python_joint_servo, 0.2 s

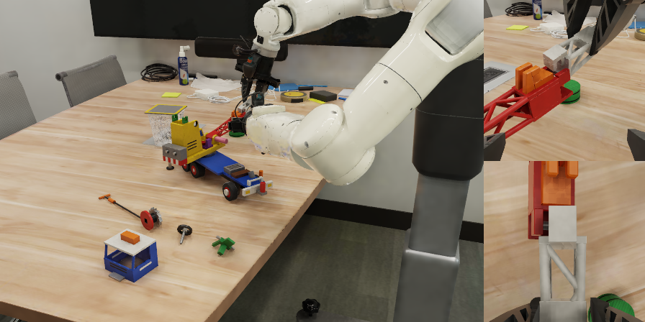R joints -1 -37 -11 -84 16 37 54, 526 -280 145, 28 2 -96, 94 -20 27, 23. L joints 51 -66 -20 -83 -44 5 -5, 479 -149 121, 48 -84 -26, -87 -49 0, 70. Camera 47 1043 529, 33 -86 -38, -93 -36 -1
right.servo_j([-0.023, -0.643, -0.184, -1.460, 0.274, 0.650, 0.943])
right.gripper.move(0.023)
left.servo_j([0.887, -1.148, -0.348, -1.447, -0.762, 0.082, -0.091])
left.gripper.move(0.070)

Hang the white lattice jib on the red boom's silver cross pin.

right.servo_j([-0.026, -0.640, -0.185, -1.468, 0.276, 0.654, 0.942])
right.gripper.move(0.011)
